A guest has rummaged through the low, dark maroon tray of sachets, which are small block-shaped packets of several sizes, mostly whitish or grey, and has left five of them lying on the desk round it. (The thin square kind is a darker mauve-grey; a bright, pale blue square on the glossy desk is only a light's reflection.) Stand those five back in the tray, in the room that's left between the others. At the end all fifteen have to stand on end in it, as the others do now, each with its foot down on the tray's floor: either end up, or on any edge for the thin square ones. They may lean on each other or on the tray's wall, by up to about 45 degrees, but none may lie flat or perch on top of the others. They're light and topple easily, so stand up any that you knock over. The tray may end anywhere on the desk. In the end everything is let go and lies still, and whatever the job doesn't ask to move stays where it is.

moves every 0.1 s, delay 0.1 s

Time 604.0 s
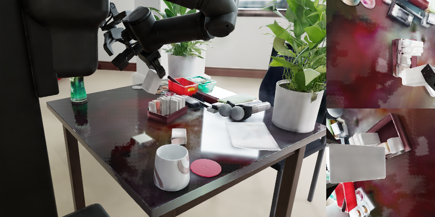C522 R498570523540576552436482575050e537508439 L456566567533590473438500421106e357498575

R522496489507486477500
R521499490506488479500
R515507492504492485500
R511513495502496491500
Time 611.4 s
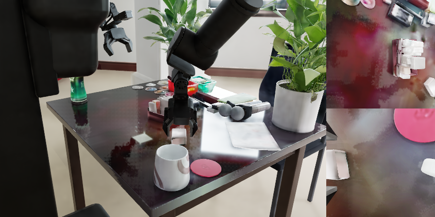C522 R513611463501598522400500504068e542487413 L456566567533590473438500421106e357498575

R498515499
R499510500
R500504501500500500473
R500501501500500500473
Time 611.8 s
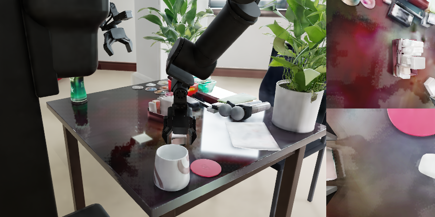C522 R513616463501598522400500504060e542491415 L456566567533590473438500421106e357498575

R500500500500500500482
R500500500500500500494
R500500500500500500495
R500500500500500500495
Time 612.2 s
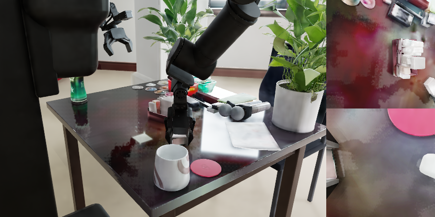C522 R513615463501598521400500505047e542489414 L456566567533590473438500421106e357498575

R500500500500500500505
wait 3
R499491501500501501500
R499482501500502501500
R496471509499511506500
R493465515498519511500
R493466523501524514500
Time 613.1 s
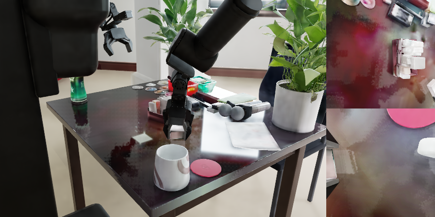C522 R510606465495598519402491519047e542486411 L456566567533590473438500421106e357498575

R492471524502527515500
R492476523503528515500
R492478523504529515500
R492480521505529516500
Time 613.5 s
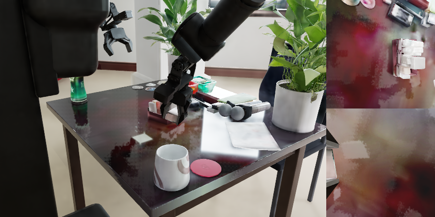C522 R505595475481594529426467559047e540485403 L456566567533590473438500421106e357498575

R491482520506529515500
R492484520507529514500e487514470
R491485518507529515500e486516471
R491486518508530515500
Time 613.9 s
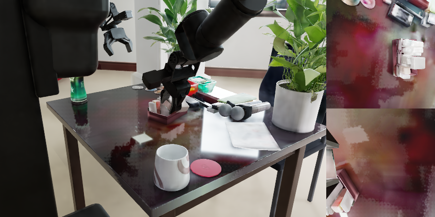C522 R503588484478585547465448578047e536489393 L456566567533590473438500421106e357498575

R491487517509529514500
R491487516510528515500
R492488515510528515500
R493489515511528514500
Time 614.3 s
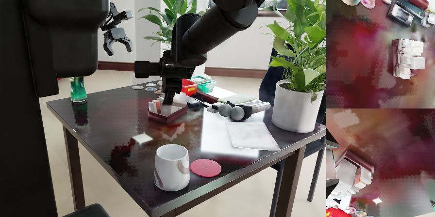C522 R501583491484574565505435576047e532493388 L456566567533590473438500421106e357498575

R492489514512527514500
R492490514512527514500
R492490514512526514500
R491490514514525515500e493528504
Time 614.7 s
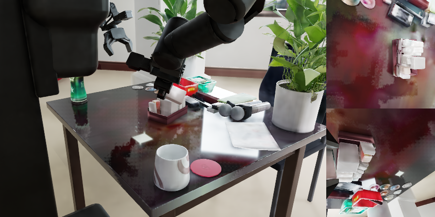C522 R500579497502559581545427552047e530501388 L456566567533590473438500421106e357498575

R493491514514525515500e491531505
R494493513514525516500
R495492514516524516500
R498494513516524516500
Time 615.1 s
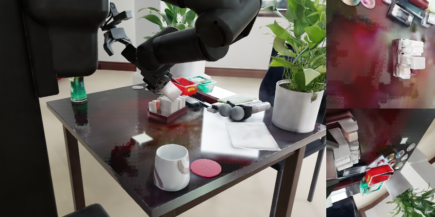C522 R499574504525540588575435508047e526513391 L456566567533590473438500421106e357498575

R499495512516523517500
R499495511517522518500
R500496510517521519500
R501498509517520520500
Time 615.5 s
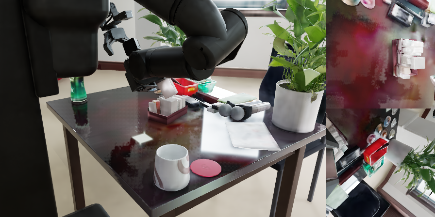C522 R499571508542528586585455473047e521524394 L456566567533590473438500421106e357498575

R502498509517519520500e474530504
R503501507516516519500e474526502
R504503505516514519500
R504509503511509514500
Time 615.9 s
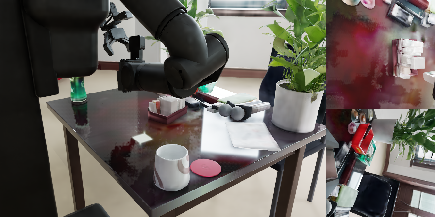C522 R501570512555520581583490445047e513533396 L456566567533590473438500421106e357498575

R502513502507505509500
R501509500503502504500
R500504500
hold
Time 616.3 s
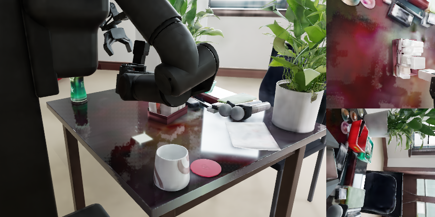C522 R501573512557520579581500442047e509537397 L456566567533590473438500421106e357498575

hold
R498502498499501500500
R497505496498503500500
R497508497
R498511499
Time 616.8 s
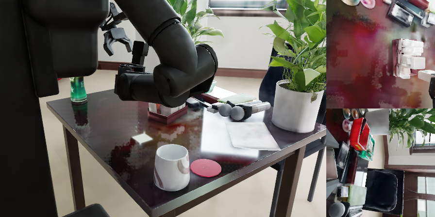C522 R501574511560521578579499439047e509538397 L456566567533590473438500421106e357498575

R499513499
R498513500
R498516500
R499519501
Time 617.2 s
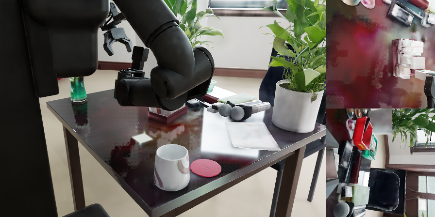C522 R501579511560521578579499439047e507539399 L456566567533590473438500421106e357498575

R500522501
R500522501
R499522500
R499522500e488508501
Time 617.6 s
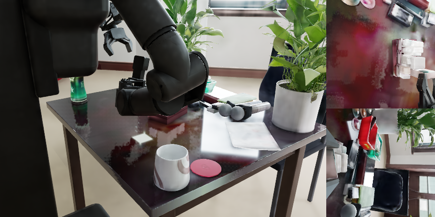C522 R501588512560521578579499439047e504542400 L456566567533590473438500421106e357498575

R499519499e489506500
R500515498
R500509500
R500506500
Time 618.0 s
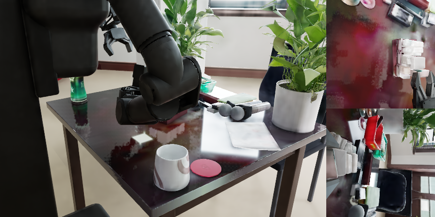C522 R501594511559521578579499439047e501544401 L456566567533590473438500421106e357498575

R500503500
hold
hold
hold
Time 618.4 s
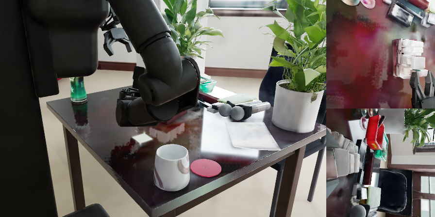C522 R501595511560521577579499439047e500544402 L456566567533590473438500421106e357498575

R499499501500499500514
R500499500500499500509
R500500500500500500506
hold
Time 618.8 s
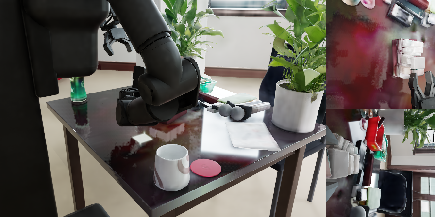C522 R501595511559521578580499440056e501544402 L456566567533590473438500421106e357498575

hold
hold
R500490500
R500481500
R504467496497497501500
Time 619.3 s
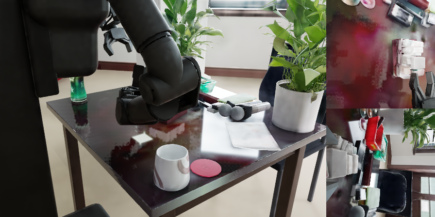C522 R501591511559521578580499440056e504541399 L456566567533590473438500421106e357498575

R506458491494495501500
R515457478488487502511
R520464467481480504511
R528469460478478502527e532414449
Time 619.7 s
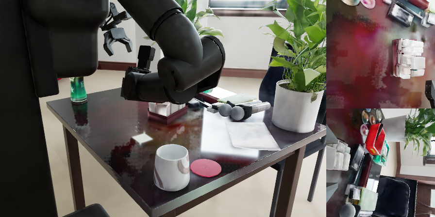C522 R506577501539544581592492461068e515520385 L456566567533590473438500421106e357498575

R528471463479477502521e517416457
R530477462478478502532
R532479462478478501522
R532482463478478500516
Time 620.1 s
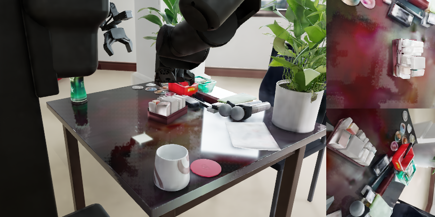C522 R514571484507571570600492498103e520493372 L456566567533590473438500421106e357498575

R533485463479479500506
R530487466481480501500
R530490468482482500500
R523493477486487500500
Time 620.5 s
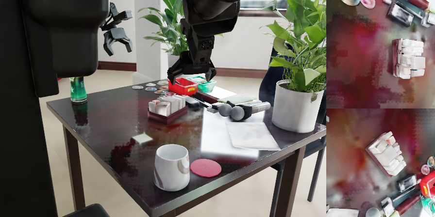C522 R523568471489587549596498526106e519484370 L456566567533590473438500421106e357498575

R517495485490492500500
R508498494496496500500
R504499500
hold
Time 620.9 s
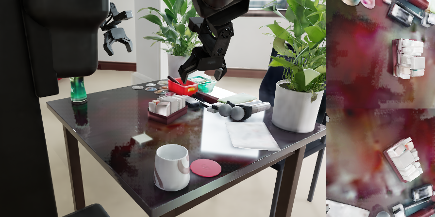C522 R527566467485590541594500533106e520483370 L456566567533590473438500421106e357498575

hold
hold
hold
hold
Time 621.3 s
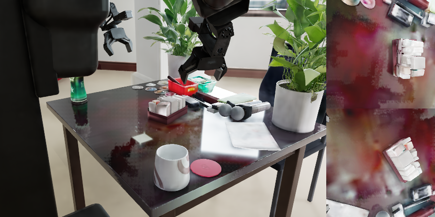C522 R527566467486590541594500533106e520483370 L456566567533590473438500421106e357498575

hold
hold
hold
hold
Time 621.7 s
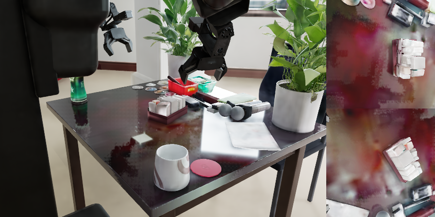C522 R527566467486590541594500533106e520483370 L456566567533590473438500421106e357498575

hold
hold
hold
hold
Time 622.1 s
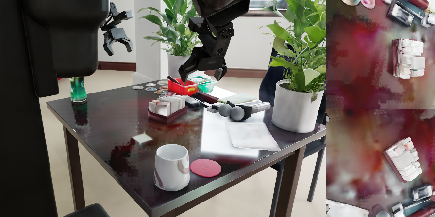C522 R527566467485590541594500533106e520483370 L456566567533590473438500421106e357498575

done
